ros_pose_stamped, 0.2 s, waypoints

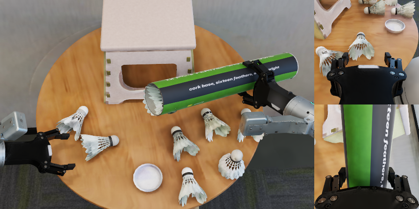R 642 -193 131, 75 56 -36, 48 -8 87, 67. L 489 222 60, 25 -83 -49, -96 -29 0, 70. Camera 157 4 859, 50 1 -87, 1 -100 -1
right_pose: {position: {x: 0.6424, y: -0.1927, z: 0.1313}, orientation: {x: 0.495, y: 0.660, z: 0.542, w: 0.161}}
right_gripper: {position: 0.0672}
left_pose: {position: {x: 0.4886, y: 0.2219, z: 0.0600}, orientation: {x: 0.694, y: -0.516, z: 0.405, w: 0.298}}
left_gripper: {position: 0.0700}

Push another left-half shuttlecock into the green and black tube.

right_pose: {position: {x: 0.6422, y: -0.1927, z: 0.1310}, orientation: {x: 0.495, y: 0.660, z: 0.541, w: 0.160}}
right_gripper: {position: 0.0267}
left_pose: {position: {x: 0.4922, y: 0.2164, z: 0.0544}, orientation: {x: 0.710, y: -0.495, z: 0.411, w: 0.287}}
left_gripper: {position: 0.0706}
